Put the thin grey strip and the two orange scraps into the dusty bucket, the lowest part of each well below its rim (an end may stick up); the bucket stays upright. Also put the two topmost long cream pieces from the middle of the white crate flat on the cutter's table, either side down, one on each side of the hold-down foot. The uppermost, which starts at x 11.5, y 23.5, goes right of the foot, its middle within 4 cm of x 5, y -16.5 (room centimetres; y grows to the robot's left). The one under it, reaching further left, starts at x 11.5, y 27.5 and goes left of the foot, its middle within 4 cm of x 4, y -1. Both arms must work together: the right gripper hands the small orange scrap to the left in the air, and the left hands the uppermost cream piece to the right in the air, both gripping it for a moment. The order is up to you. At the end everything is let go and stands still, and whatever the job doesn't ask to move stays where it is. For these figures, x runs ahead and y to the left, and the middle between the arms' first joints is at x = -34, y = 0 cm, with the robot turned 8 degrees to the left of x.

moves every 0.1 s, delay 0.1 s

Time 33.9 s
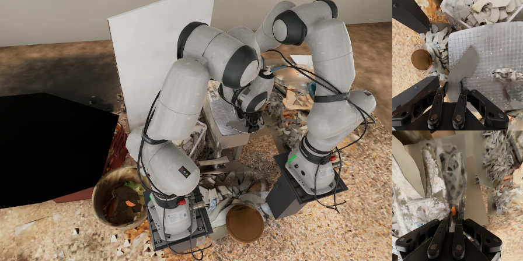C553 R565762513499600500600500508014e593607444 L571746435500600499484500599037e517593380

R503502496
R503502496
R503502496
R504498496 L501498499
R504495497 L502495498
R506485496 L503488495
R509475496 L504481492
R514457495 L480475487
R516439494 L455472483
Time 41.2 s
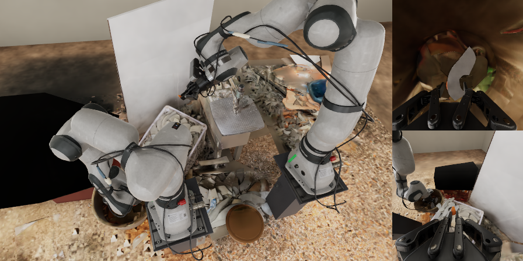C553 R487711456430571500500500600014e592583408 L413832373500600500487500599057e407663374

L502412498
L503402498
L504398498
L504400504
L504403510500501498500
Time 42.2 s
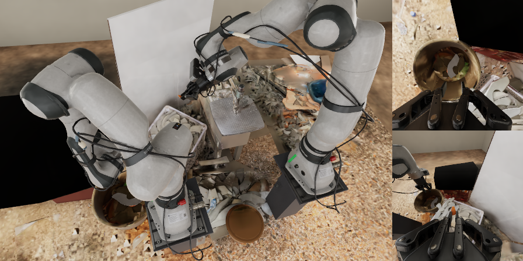C553 R487712456430571500500500600014e592583408 L408777385502600502491498600043e421608372

L490437564501504498493
L494441561503506497490
L496444558504508496495
L504448552505512495491
L509451547506515494500
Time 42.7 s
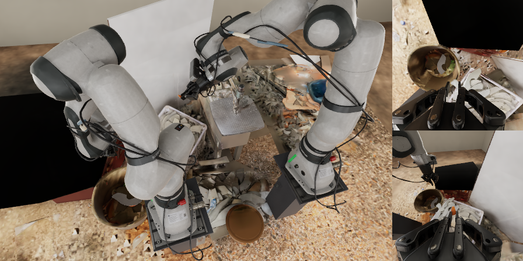C553 R487711456430571500501500600014e592583408 L407756408506600505501495600027e438590369

L517454541508520493500
L523456537510523492500
L530458534511526491500
L535459532512528490500
L538459531513530490500
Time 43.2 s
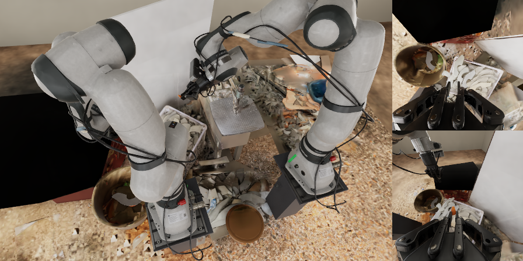C553 R487711456430571500501500600014e592583408 L417740424520597513528481594023e446583362

L538459532514531489500
L538459532514531490500
L538458533514531490500e521492500
L538458533514530490500
L538457534514530489500
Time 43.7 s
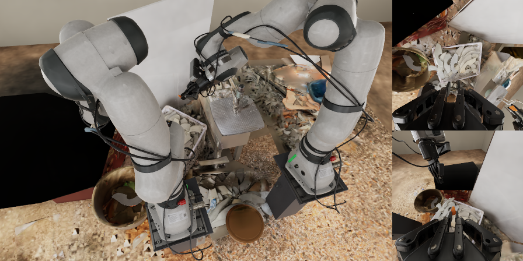C553 R487711456430571500501501600014e592583408 L435727434541590517558460571023e453579359

L539457535514531489500
L540457536514531489500
L540458537514530489500
L540459537514530489500
L540462537514529489500
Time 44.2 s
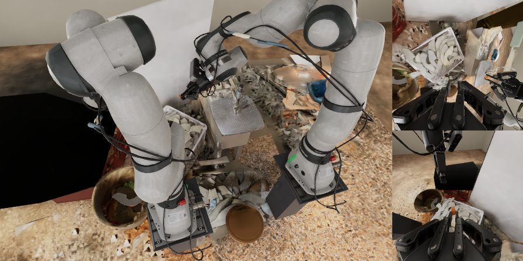C553 R487712456430571500501501600014e592583408 L452713444559580510573441535023e456579360

L540465536513528489500
L539475531510522490500
L538484525507517492500
L534495518504510495500e493506513
L531501512502506497500e499504511
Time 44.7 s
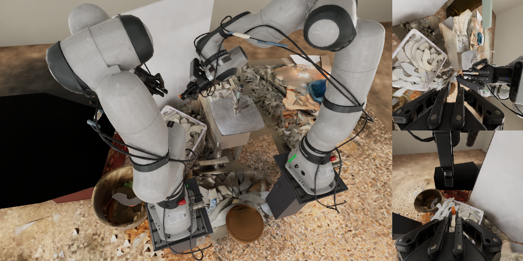C553 R487712456430571500501501600014e592583408 L470702454570572501571430503023e455580363

L522502510
L514503508
L503504507
L497504506501497502500
L493504507501497502500
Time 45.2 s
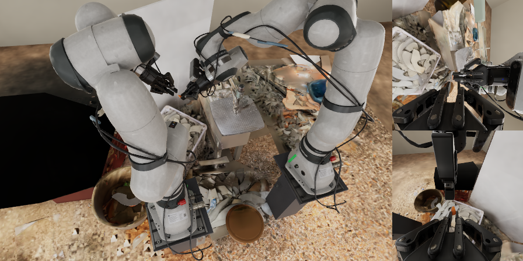C553 R487712456430571500501501600014e592583408 L480702455572569497569428498023e455581366

L493503507501497502500
L493503507501497502500
L492503507500497502500
L494503505
L496501504
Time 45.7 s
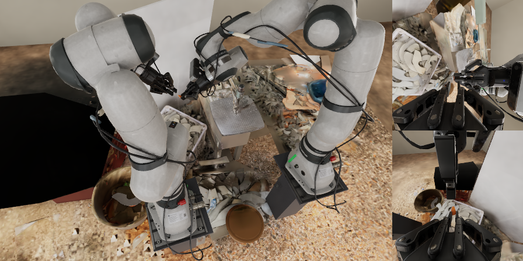C553 R487712456430571500501501600014e592583408 L479703456572570499570428499023e455581366

L499500503
L500499503
L500499502
L500498502
L499498501
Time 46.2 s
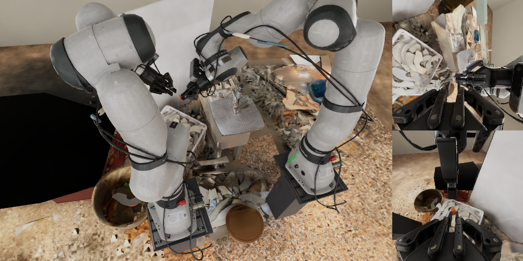C553 R487712456430571500501501600014e592583408 L479703456571570500570429500023e455581366

L499499501
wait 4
L502501499
L504503499
L508506498
L511510497
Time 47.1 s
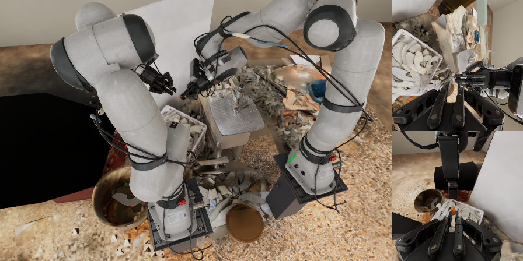C553 R487712456430571500501501600014e592583408 L479703457571570500570429500023e455581366

L514513497
L515516496
L513514496
L511511496
L507508498
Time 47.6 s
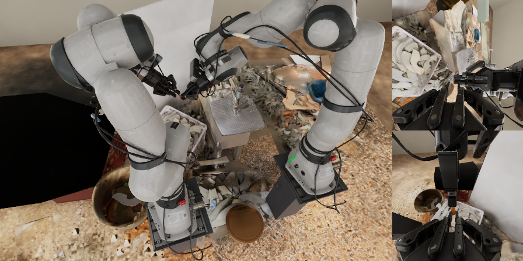C553 R487712456430571500501501600014e592583408 L483707456572570498570428500023e454582367

L505505498
L504504499
L503503499
L503503499501500501489
L503503499501500501489
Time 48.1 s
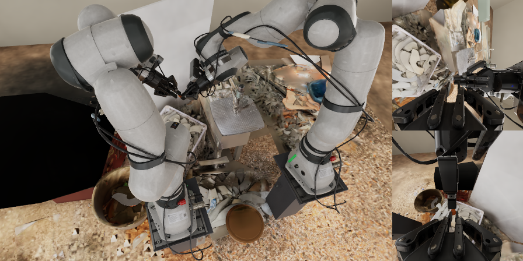C553 R487712456430571500501501600014e592583408 L484708456572570499570428500022e454582368

L503502499501500501485
L502502499501500500493
L501501499501500500489
L500500499501500500495
hold
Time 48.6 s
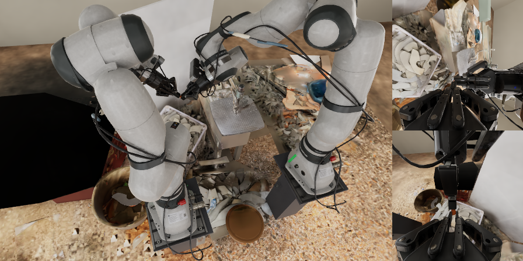C553 R487712456430571500501501600014e592583408 L484709456571570499570429500002e454582368

L500498499
L500498499
L500498499
L500498500
L500498500
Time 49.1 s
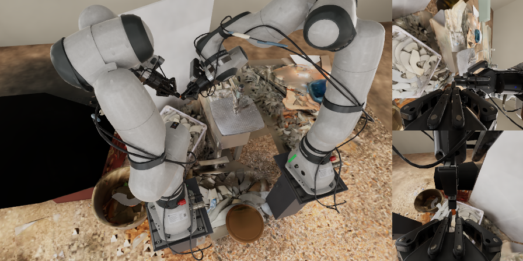C553 R487712456430571500501501600014e592583408 L484709456571570500570429500001e454582368

L500498500
L500498500
hold
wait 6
R501501500500500500514
R501501500500500500508
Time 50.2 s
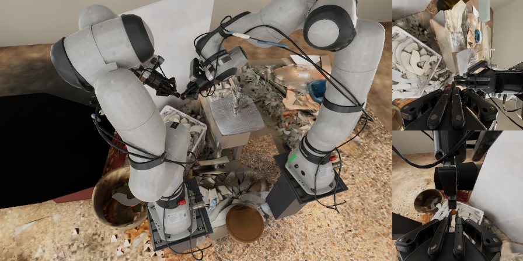C553 R487711456429571500500501600014e592583408 L484708456571571500571429499001e454582368

R501501500500500500518
R501501500500500500509
R504499500500500500507 L494498500
R507497500 L491495500
R515494501 L482487500
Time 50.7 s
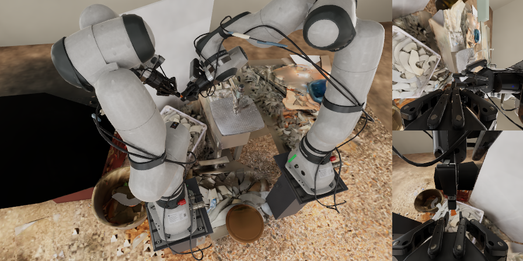C553 R487712456430571500500501600032e592583408 L485708456571570500570429499001e455581367

R522489501 L474479500
R526478506494502503500 L464486493499499502499
R526468510489503506500 L456496484499499504499
R524458516482505510500 L449519468498498507499
R522453519478507511500 L445538455497497509499
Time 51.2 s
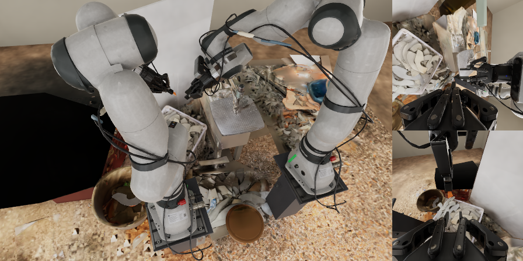C553 R492709459429570497502507600032e596581407 L475702454571570502570429502001e456580364

R521451520475507512500 L444553445496497510499
R519452519474508512500 L443561442496496512499
R517452518474508512500 L444563442497496512499
R516453518474507511500 L445563443497496512499
R516455518473507511500 L447564444496496512499
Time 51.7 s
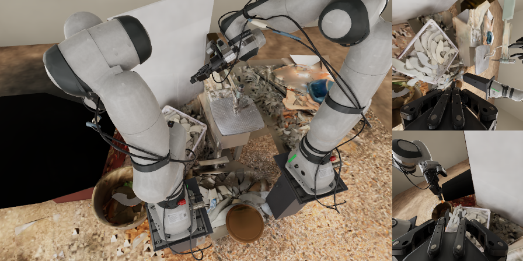C553 R499693468418556485509538592032e605578408 L454718436563578504577437511001e453580361

R515456520473507512500 L449565444496496512499
R516460520472508513509 L452567444496496513499
R517464519471508513509 L455567443496495514499
R519470517470509513516 L459568442495494515499e464520505
R519475516469509514510 L462568441494493516499
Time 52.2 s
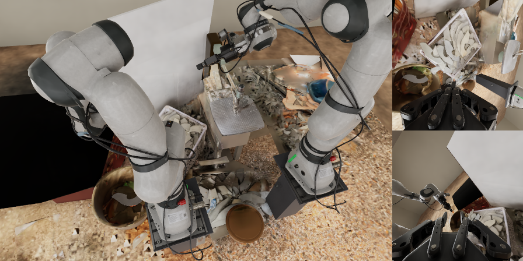C553 R506680474410537477510570571043e610578410 L434739414549587505584451523001e444583359

R520481515468510515520 L465569440494493517499
R522486513467511516513 L469570440493492518499
R522489512469511515521 L471570440492491519499
R521489512472511514511 L473571440492490519499
R516489510478509512513 L476573445492491518499
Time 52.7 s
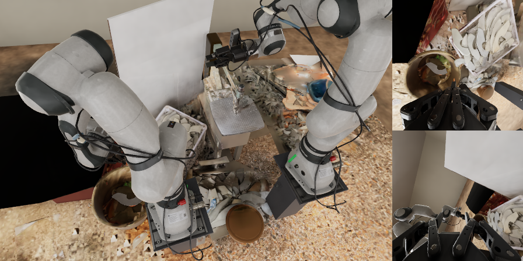C553 R514676478404513477504593537069e611580416 L418761391527596504589474538001e432592361

R511488509484507510505 L479576448492492516499
R506489507491505507500 L485583460494494513499
R502489506495503505500 L489590470495496510499
R501489506497503504500 L494600484497499506499
R500489506498503504500 L498608493498500503499
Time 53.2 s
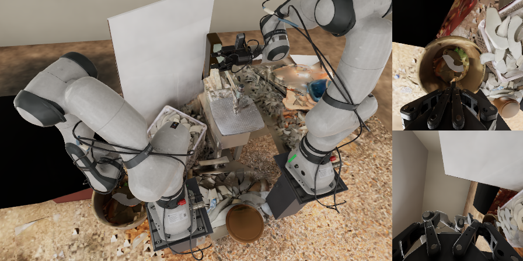C553 R518676479402504481499598521078e611581420 L410785373509600498586493550001e416614367

R500490507499503504500 L501613499
R501490507499503504500 L503615500499502502499
R501492505499502503500 L504603500500503502499
R502495503 L505590498500503502499
R501497501 L505567498500504502499
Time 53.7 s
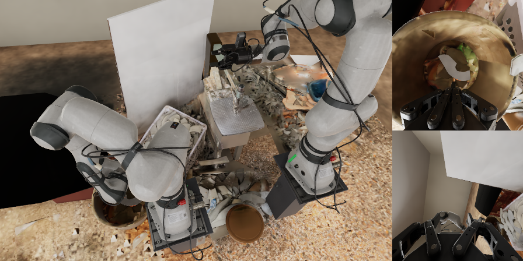C553 R518674480402501482497598520078e612581420 L409817373509600498585494552001e405646371

L504548498500504502499
L505531498499504502499
L506520497499504502499
L508515496499504501514
L509512495499504501509
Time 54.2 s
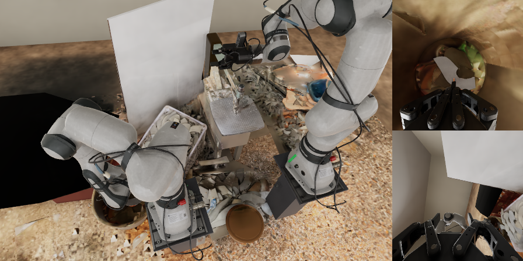C553 R518673481401500483496598520078e612581420 L407830373507600498585495552002e405660372

L510512494499503501518
L512512494499503500509
L511511495499503500509
L507508497
L502505499
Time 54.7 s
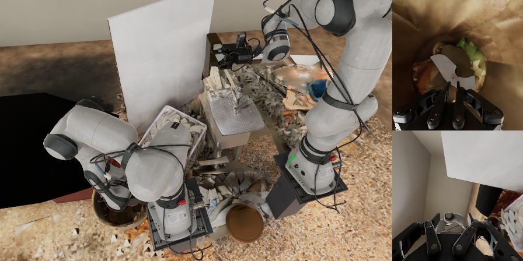C553 R518673480401500483496598520078e612581420 L410832372507600497586495550021e405662373

hold
L498499501
L498498501
L500497500
L501497500
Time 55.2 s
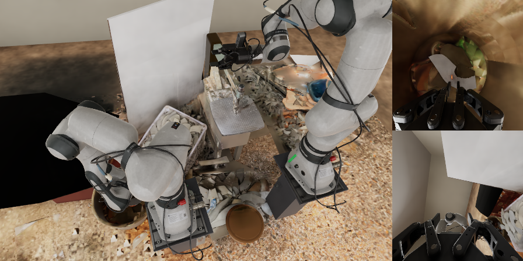C553 R518673480401500483496598520078e612581420 L410833372507600497587496549021e406664373

L501497500
L501497500
L501497500
L501497500
L501497500
L501491500
L502485499
L502468499
L502452499
L502431500
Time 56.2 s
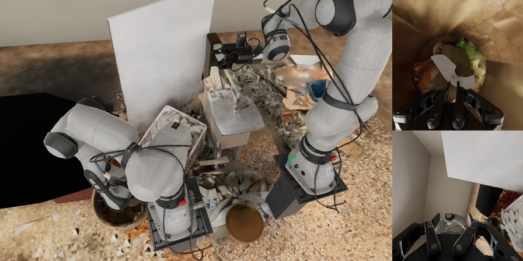C553 R518673480401500483496598520078e612581420 L409829372507600497587496549021e406659373

L502416500
L505407501
L509404503
L518409511501501499506
L525416519501501499506
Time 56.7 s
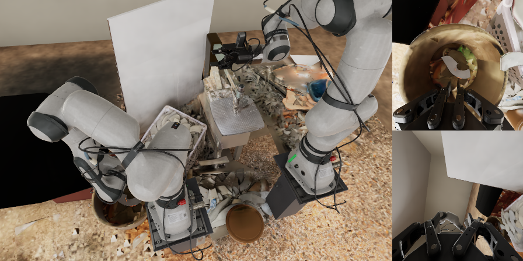C553 R518673480401500483496598520078e612581420 L408803373505600498587497549022e409634373

L535428532502503500514
L542437542502504500510
L547447552502505501519
L549452557503506502512
L549458560503506503520
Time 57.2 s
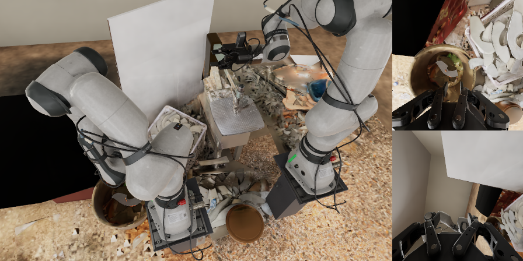C553 R518673480401500483496598520078e612581420 L421780388504600502590496544043e422611377

L547462561503506503511
L546470561504505504516
L546476562504505504509
L548486562504504503511
L548494562504504503500
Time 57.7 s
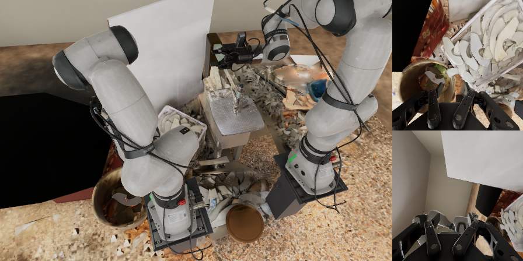C553 R518673480401500483496598520078e612581420 L440769411501600507594496535066e441601388

L549505566504504503500
L550513568504503503500e553519542
L552522569504503503500
L552530568503503503500
L546532562503502503500
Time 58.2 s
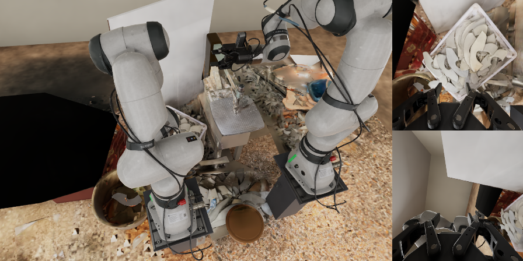C553 R518673480401500483496598520078e612581420 L461769433499599512596498528070e460603400

L541533557502502503500
L528528544
L518523533
L507517521
L500512513
